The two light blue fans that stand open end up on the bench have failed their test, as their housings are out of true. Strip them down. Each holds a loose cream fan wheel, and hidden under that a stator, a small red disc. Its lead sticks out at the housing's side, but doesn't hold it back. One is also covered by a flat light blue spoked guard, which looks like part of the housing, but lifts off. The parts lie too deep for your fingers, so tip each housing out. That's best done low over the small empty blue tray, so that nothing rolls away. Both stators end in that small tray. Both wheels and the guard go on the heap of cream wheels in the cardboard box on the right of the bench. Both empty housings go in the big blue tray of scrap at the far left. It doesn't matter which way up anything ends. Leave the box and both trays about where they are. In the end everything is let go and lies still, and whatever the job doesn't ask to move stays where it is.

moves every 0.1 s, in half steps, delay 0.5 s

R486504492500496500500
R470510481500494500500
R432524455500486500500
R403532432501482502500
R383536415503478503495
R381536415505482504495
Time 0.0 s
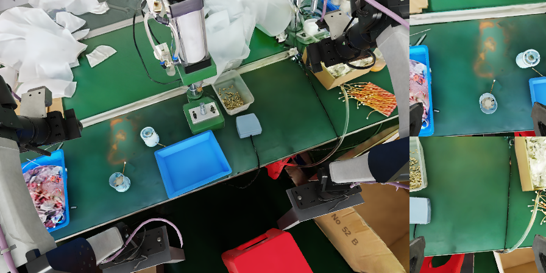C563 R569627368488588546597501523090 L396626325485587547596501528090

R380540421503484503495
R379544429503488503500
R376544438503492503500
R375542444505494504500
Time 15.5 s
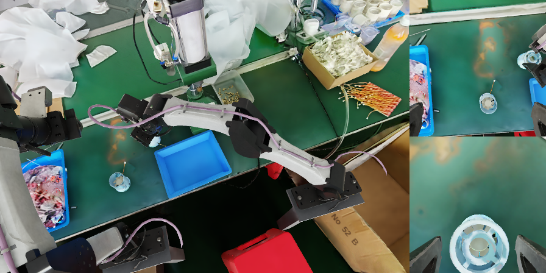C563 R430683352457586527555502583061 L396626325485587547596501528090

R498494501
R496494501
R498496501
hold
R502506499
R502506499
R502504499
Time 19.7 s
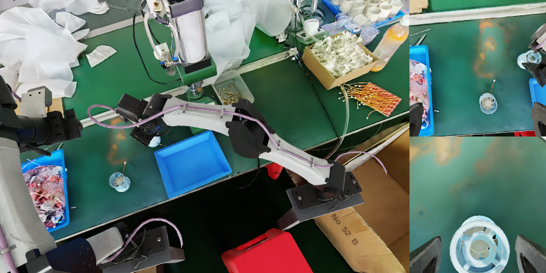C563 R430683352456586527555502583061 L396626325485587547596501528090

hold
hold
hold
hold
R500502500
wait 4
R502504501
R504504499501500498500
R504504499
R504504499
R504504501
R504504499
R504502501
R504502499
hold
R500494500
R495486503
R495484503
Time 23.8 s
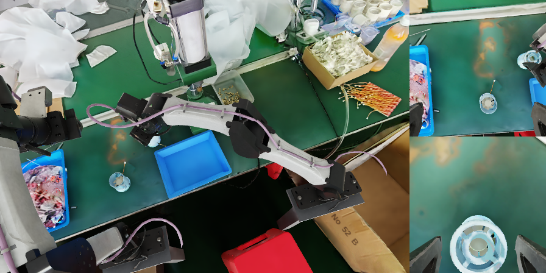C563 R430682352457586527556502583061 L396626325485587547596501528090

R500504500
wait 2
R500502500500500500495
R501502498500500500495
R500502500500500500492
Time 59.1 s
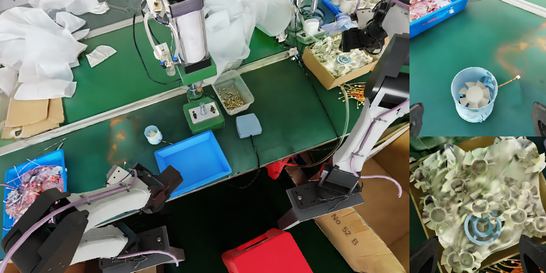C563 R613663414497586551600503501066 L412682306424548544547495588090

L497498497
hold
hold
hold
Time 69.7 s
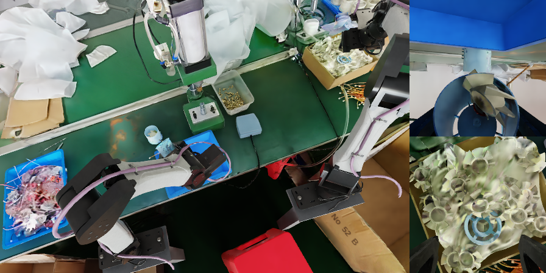C563 R613663414497586551600503501066 L452685331445547569424507435051

L500500500503502503500
L500498500505502506500
L502492499512502510500
L502490499517504513500
L502486499522504517500
L501482498528504519500
L497480497530504519500
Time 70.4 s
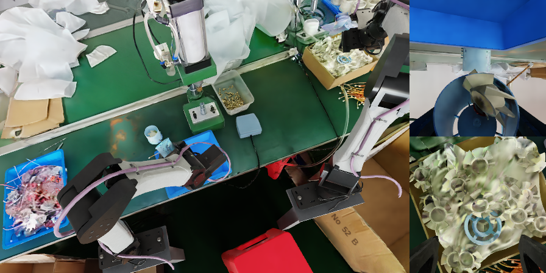C563 R613663414497586551600503501066 L452685331445546569424506435051

L497480497530504519500
L494480498526502518500
L496482499525502516500
L495486496517502511500
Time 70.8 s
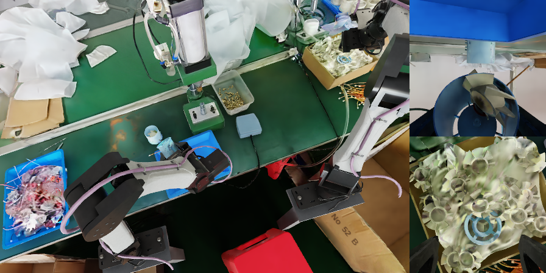C563 R613663414497586551600503501066 L454683331444537574422506438051

L497486497514502508500
L497488497509500505500
L495494496505500506500
L497496497
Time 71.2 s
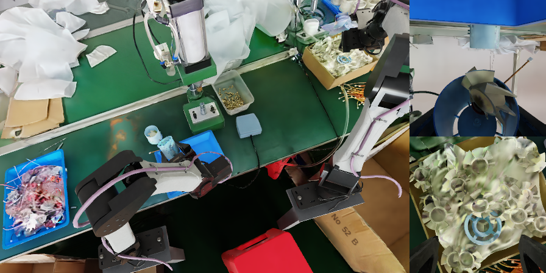C563 R613663414497586551600503501066 L454681332443522579420506440051

L498496499
hold
hold
hold
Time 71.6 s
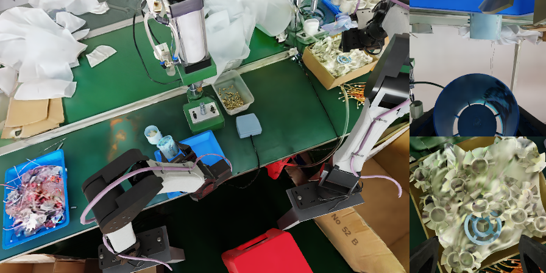C563 R613663414497586551600503501066 L453680332442515580420507441051

hold
L496494499497498491500
L492488498492498483500
L481478492489490459500
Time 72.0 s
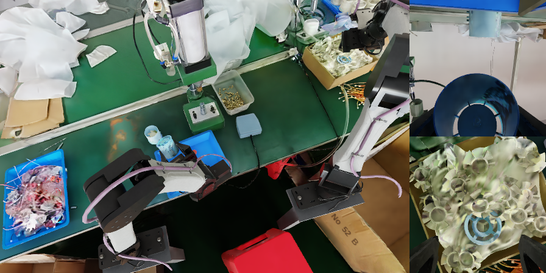C563 R613663414497586551600503501066 L453679332442514580419506441051

L470470489485484437500
L451480483495470419500
L434494476504456409500
L420512468521446408500
L411518463534440408500
L392516458554436416500
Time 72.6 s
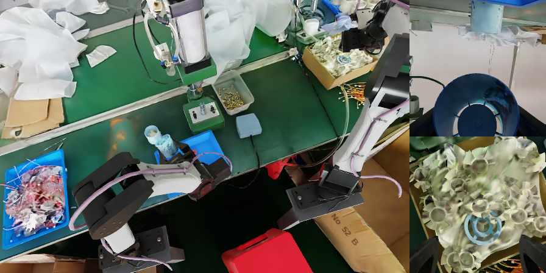C563 R613663414497586551600503501066 L453676331443519580421514440051

L380512456571436423500
L368508465589434432500
L363502478601434440500
L361492492613432448500
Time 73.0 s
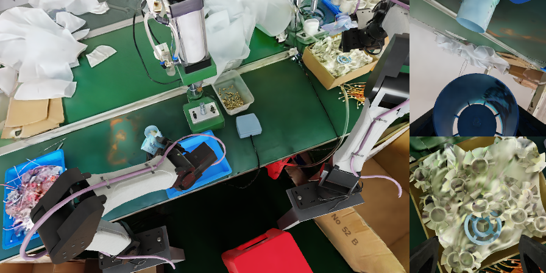C563 R613663414497586551600503501066 L443671330439538570447546429051

L362482503620432452500
L367476506623434457500
L368472509626436460500
L371474499630440463500
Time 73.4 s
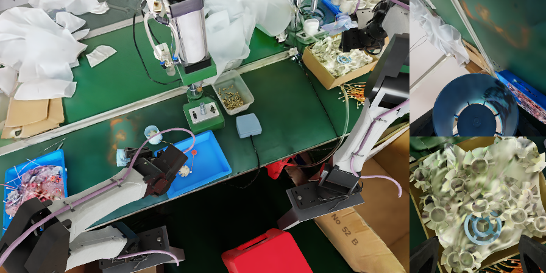C563 R613663414497586551600503501066 L421672322429538559490578438051

L371478491633444466500
L373484479635446467500
L372488475638446470500
L372496475637446474500
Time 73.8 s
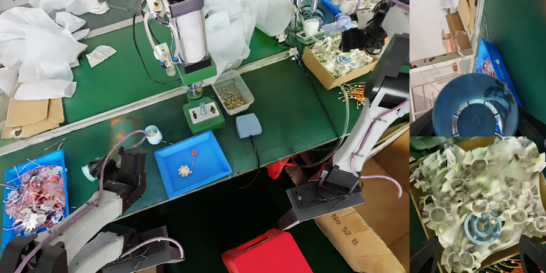C563 R613663414497586551600503501066 L394672316413527541523596485051

L368502482636446476500
L361500498637446480500
L355498505637444482500
L381510513612458487500
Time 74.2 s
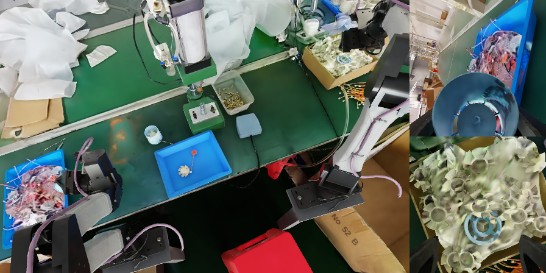C563 R613663414497586551600503501066 L370672306404525514529584545051

L410526515589472489500
L451542519558490494500
L469544520538500497500
L474528524528504504500
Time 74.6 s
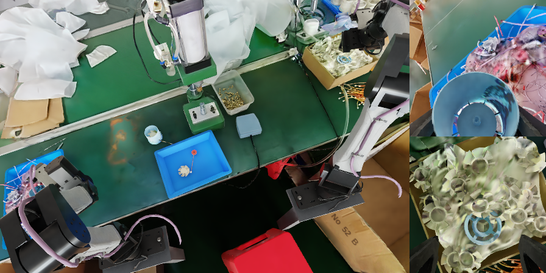C563 R613663414497586551600503501066 L347676294407535492508543590051

L474516524522506509500
L480518519517508505500
L487518517514510502500
L492516514511510497500
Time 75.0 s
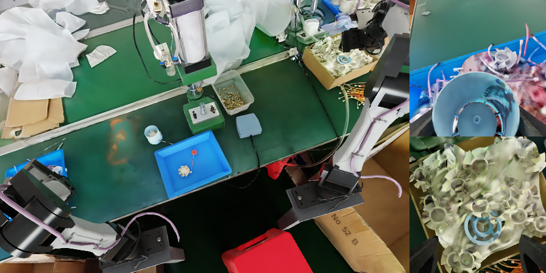C563 R613663414497586551600503501066 L334682291412545487490510599051

L497516512507510496500
L499514510506510495500
L499514510506508495500
L498510508507508496500
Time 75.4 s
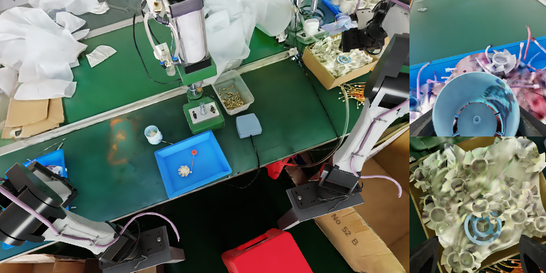C563 R613663414497586551600503501066 L331685291410542488488503599051

L498510508507508498500
L498508508505506497500
L500506506502504499500
L502506507
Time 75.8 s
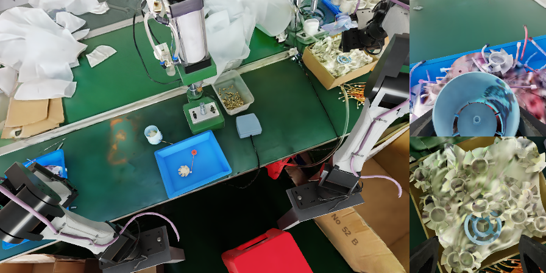C563 R613663414497586551600503501066 L331685292410542490490501599051

L503506505
L503506505
L503504503
L504504501
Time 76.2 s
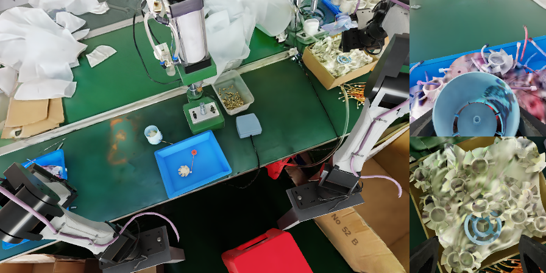C563 R613663414497586551600503501066 L330686292410543491490500600051

L504504499
L502504499
L502504499
L502504499
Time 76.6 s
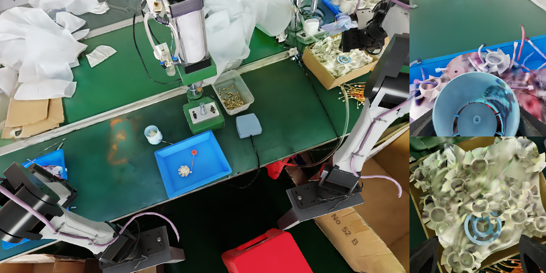C563 R613663414497586551600503501066 L330686293410543493492499600051

L502504499
L502504499
L502504499
L502504499
L502502499501500498521
L503502497501500498521
L501498498500500500514
L489478503504498507500
L484472506505498512500
L486472506505498512500
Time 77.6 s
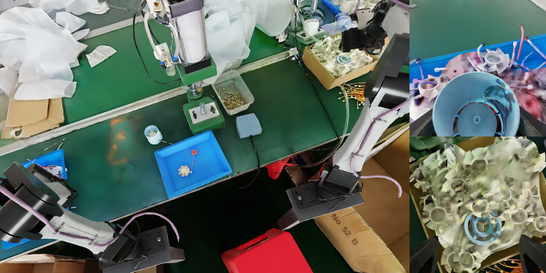C563 R613663414497586551600503501066 L330687293410544494492499600054

L494460507505498512500
L505452506503498509500
L529424502502498507500
L550406500503498505500
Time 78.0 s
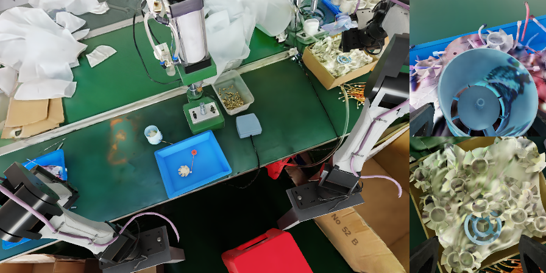C563 R613663414497586551600503501066 L332690292413548494493501600071

L556422496
L550456486493494496500
L536504477487492488500
L523522478487494488500
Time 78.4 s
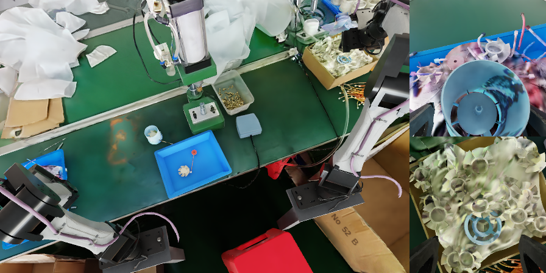C563 R613663414497586551600503501066 L332686293411545494493499600071

L514514481492494493500
L508504488495496496500
L505500489
L505498491
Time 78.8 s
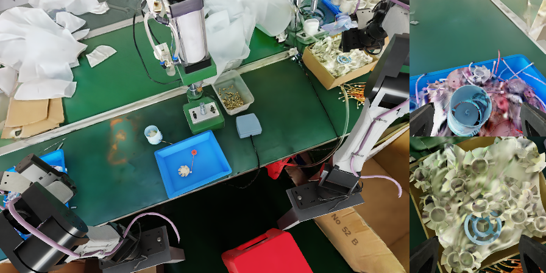C563 R613663414497586551600503501066 L337670296408539498495493600071

L502496494
L501494496
hold
hold
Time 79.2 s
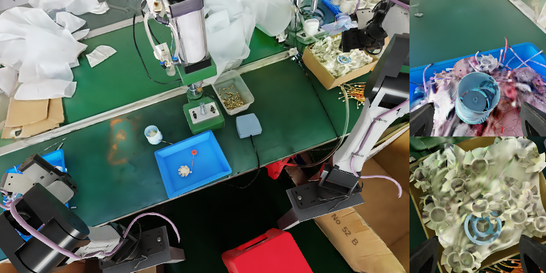C563 R613663414497586551600503501066 L340673294410544495493498600071

hold
hold
hold
R487502488498496499500
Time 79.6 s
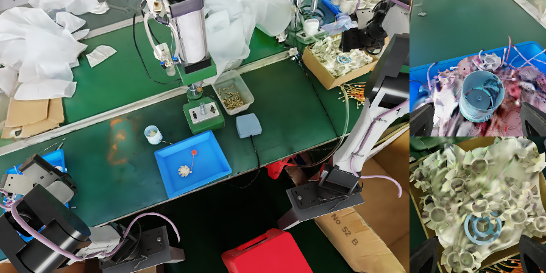C563 R613663414497586551600503501066 L340673293411545493492499600071

R474504476498492499500
R435508443497482497500
R404506422497470495500
R380504406498462491500
R374502404499458489500
R376506403499456489496
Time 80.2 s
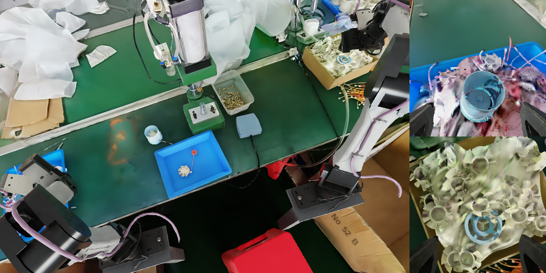C563 R613663413497586550600503501066 L340673293411544493492499600071

R379514400497456491500
R383520396495458490500
R382522392495460490500
R382522390493460489500
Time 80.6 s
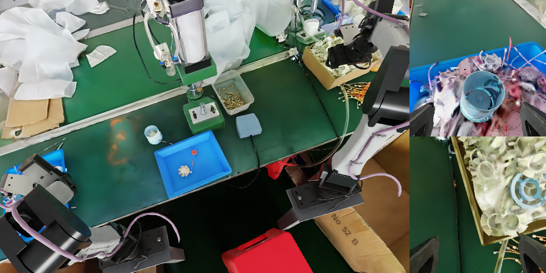C563 R597665399491589546599502515066 L340673293411544493492499600071

R383522386491462489500
R386524385489464488495
R389528382487468488495
R391530382485472487500
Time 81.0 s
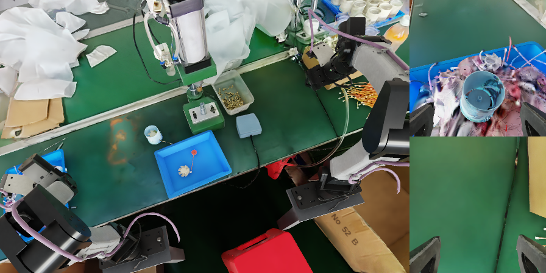C563 R575666382484589542592499538063 L340673293411544493492499600071

R395530383485474487500
R395530390485476487500
R396530394487478486500
R390530407488478484500
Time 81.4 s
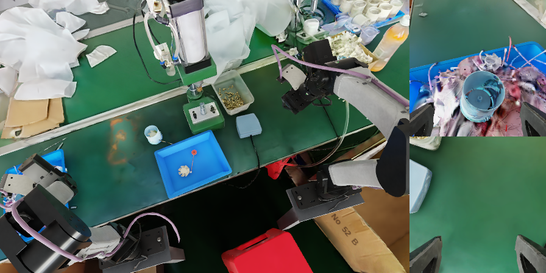C563 R552667364477590536578495562060 L340673293411544493492499600071

R384530420490478485500
R369522441493478488500
R358518450497474491500
R347518459496472493500
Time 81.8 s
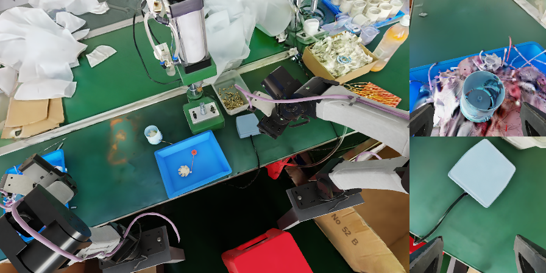C563 R533670346473592527562496578059 L340673293411544493492499600071

R344520464496468493500
R343522472495466490500
R345524473493462489500
R370528474491462487500
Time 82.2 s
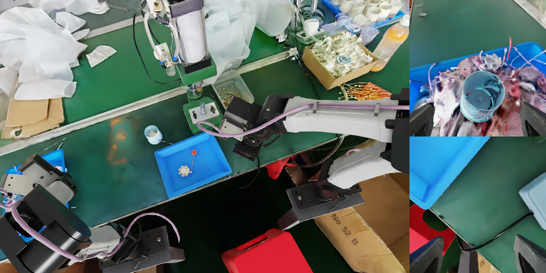C563 R510675329476596514542497591059 L340673293411544493492499600071

R397530474492464485500
R442530477492472483500
R468528480494478484500
R496528484494486484500
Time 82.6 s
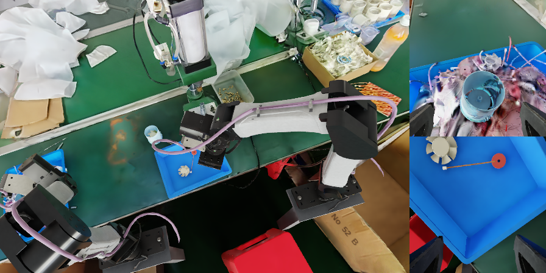C563 R482677324475597509526498596059 L340673293411544493492499600071

R508526488496492484500
R512526489496494486500
R509526490497496489500
R505526491497496489500
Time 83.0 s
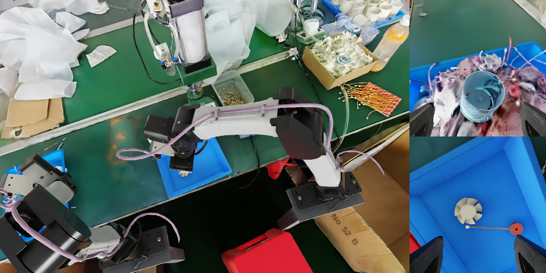C563 R462678321474597503511499599059 L340673293411544493492499600071

R505526491497496491500
R504522493497496491500
R506514495498498493500
R502504499
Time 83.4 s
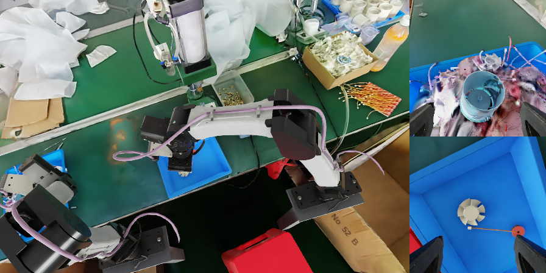C563 R462678321477597502508500600059 L340673293411544493492499600071

hold
hold
hold
hold
